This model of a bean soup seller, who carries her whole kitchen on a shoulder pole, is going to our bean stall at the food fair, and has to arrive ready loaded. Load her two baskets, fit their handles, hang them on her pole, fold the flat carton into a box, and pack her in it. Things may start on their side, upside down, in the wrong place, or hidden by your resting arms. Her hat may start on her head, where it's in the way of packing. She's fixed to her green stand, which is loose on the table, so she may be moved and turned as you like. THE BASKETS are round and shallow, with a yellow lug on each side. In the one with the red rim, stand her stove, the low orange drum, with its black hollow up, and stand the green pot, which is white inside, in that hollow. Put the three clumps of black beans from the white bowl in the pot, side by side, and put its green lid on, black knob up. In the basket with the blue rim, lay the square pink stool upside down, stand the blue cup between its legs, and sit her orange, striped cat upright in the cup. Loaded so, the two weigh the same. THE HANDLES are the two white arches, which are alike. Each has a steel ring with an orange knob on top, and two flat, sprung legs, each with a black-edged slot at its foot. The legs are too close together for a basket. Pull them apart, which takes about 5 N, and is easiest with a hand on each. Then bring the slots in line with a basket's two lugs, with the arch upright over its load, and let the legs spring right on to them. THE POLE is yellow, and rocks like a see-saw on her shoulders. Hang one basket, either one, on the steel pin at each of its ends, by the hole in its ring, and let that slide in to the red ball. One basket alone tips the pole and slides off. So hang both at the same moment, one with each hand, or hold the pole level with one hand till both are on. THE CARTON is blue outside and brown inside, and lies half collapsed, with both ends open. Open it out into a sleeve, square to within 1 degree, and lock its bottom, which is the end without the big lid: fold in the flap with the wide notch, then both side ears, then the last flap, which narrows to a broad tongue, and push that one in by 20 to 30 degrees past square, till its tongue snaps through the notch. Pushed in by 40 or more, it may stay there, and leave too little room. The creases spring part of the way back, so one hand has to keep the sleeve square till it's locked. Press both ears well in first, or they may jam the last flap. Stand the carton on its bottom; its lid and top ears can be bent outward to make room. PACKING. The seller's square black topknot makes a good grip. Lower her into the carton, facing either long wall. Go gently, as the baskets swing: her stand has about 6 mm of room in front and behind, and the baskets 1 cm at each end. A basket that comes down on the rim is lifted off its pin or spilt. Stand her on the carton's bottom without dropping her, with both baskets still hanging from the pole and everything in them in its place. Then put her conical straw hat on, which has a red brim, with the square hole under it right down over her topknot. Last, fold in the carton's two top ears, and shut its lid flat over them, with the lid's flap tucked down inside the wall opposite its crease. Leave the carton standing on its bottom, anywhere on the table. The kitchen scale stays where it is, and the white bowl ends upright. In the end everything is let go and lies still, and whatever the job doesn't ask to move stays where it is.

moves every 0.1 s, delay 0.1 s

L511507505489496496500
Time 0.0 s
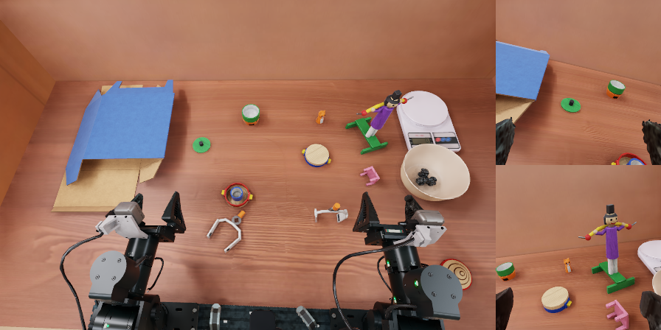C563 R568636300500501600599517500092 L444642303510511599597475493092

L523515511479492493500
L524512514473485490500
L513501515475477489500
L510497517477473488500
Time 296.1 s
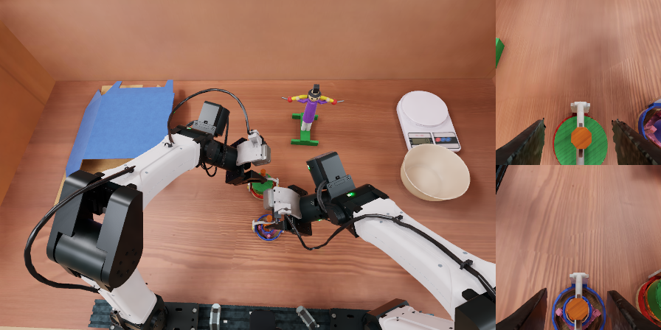C563 R505658296422563498500502600044 L503659326576565497496500400049

R501502501 L501505499
R501502501 L501505499
R501502501 L501505499
R501502501 L501505499
R501502501 L502505499
R501502501 L502504499
R501502501 L501502499
hold
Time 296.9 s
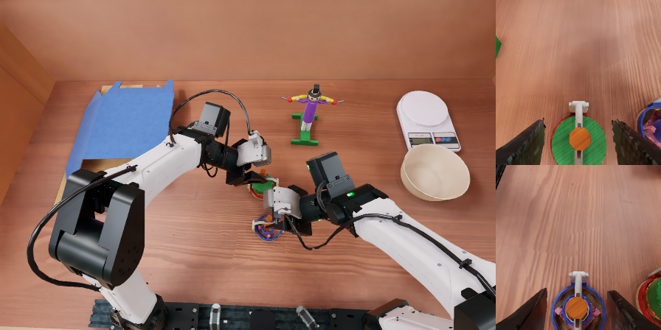C563 R505658296422563499500502600044 L503660326576565496496499400049

hold
hold
hold
R500500500500500500463 L501501500500500501460
R500500500500500500463 L501501500500500501460
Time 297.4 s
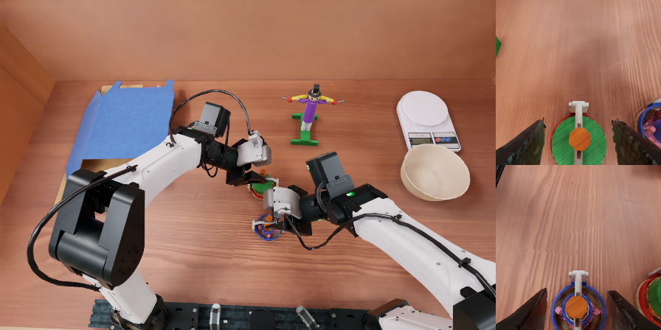C563 R506659296423563499500502600034 L503660326576565496496499400039

R500500500501500500484 L500501500500500501477
R500500500500500500495 L500501501500500500494
R500500500500500500495 L500501501500500500494
R500500500500500500495 L500501501500500500494
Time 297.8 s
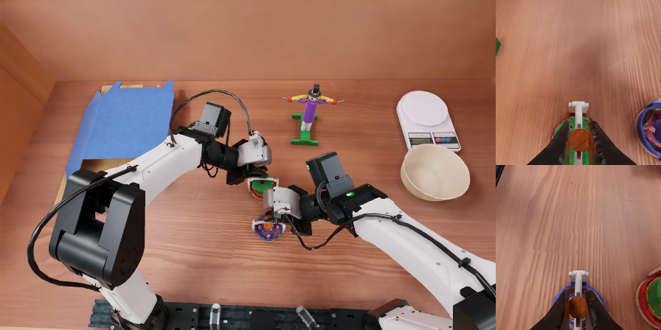C563 R506659296423563499500502600012 L504661326576565496496499400012

R499494503502500501490 L501494503502500500490
R498488505504500501490 L502487506504500499490
R498483505504500501490 L502482506504500499490
R498477505504500501490 L502476506504500499490
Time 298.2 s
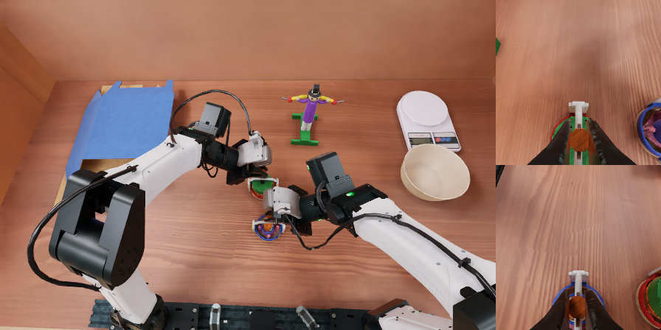C563 R506659296423563499500502600012 L504661326576565496496499400012

R497469505504500502490 L502467506504500499490
R496460507506500503490 L503459508506500498490
R495452509507500504490 L504450510508500497490
R496448510508500505490 L504444509508500496490
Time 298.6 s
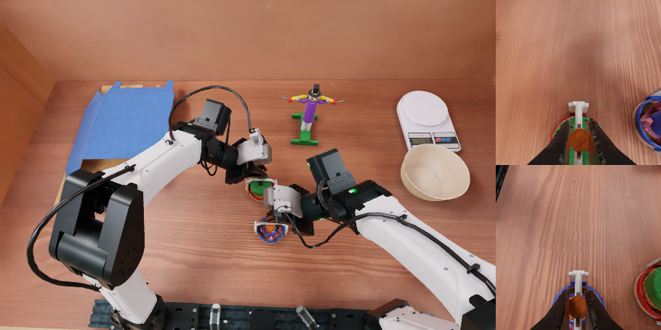C563 R506655295424565497501505600012 L503658325574567494497494400012

R515458511507504505490 L503450512509492496490
R534469511507508504490 L502460514509485496490
R547477512507510504490 L499471513506478497490
R550481509507509504490 L495483507499475499490
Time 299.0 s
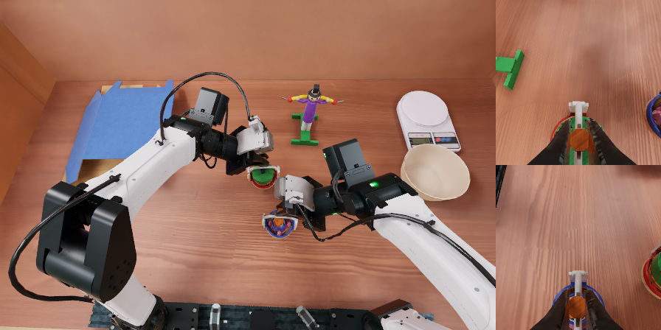C563 R514647298425566504510505599012 L504649329576565506505503400012

R550486504506508504490 L494488512497472499490
R549488503507507505490 L494487519498471499490
R548487504508507505490 L494486524498470499490
R548487504509506505490 L494486526499470499490
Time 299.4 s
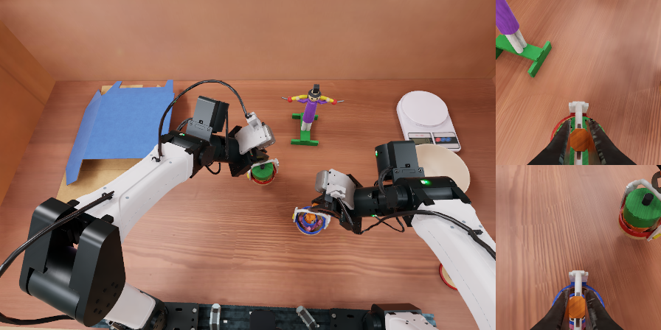C563 R533647299427567516527506596012 L503649333572565523530501405012

R548486505510506504490 L494485528500470498490
R548486509511506503490 L494485528501470498490
R547485515511506502490 L494486531501470499490
R546483520512507501490 L494489533500469499490
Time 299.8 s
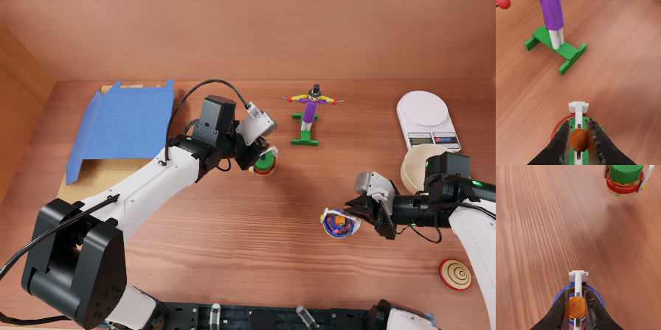C563 R552647298429566525540508591012 L504649340563566541555500416012

R540484525511507501490 L495490539501469499490
R535484528510508501490 L496486545503468499490
R526485533508512502490 L496481548504468498490
R521485536507517502490 L496477549505468498490
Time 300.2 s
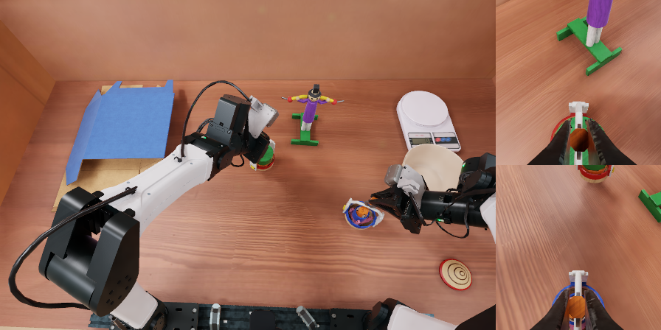C563 R564647303433566533548505588012 L504652346550569552573498432012

R514484540505522503490 L496478547505468498490
R509484541501525506490 L496479543505468499490
R501487541498527507490 L499479545505473499490
R494491540496527508490 L501478548506478499490
